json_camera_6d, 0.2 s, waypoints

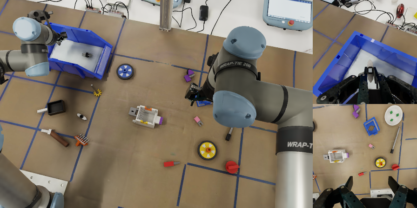R 161 11 676, -5 43 90, 96 27 -8, 87. L -467 -303 963, -13 -18 97, 96 -25 8, 18. Camera 972, 0 -31 -95
{"right": {"position": [0.161, 0.011, 0.676], "rotation": [0.283, -0.859, 0.426, 0.958, 0.274, -0.084], "gripper": 0.087}, "left": {"position": [-0.467, -0.303, 0.963], "rotation": [-0.228, -0.950, -0.211, 0.964, -0.250, 0.084], "gripper": 0.018}}

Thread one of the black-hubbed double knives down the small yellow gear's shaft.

{"right": {"position": [0.161, 0.011, 0.676], "rotation": [0.283, -0.859, 0.426, 0.958, 0.274, -0.084], "gripper": 0.087}, "left": {"position": [-0.466, -0.310, 0.940], "rotation": [-0.228, -0.950, -0.214, 0.965, -0.250, 0.083], "gripper": 0.000}}
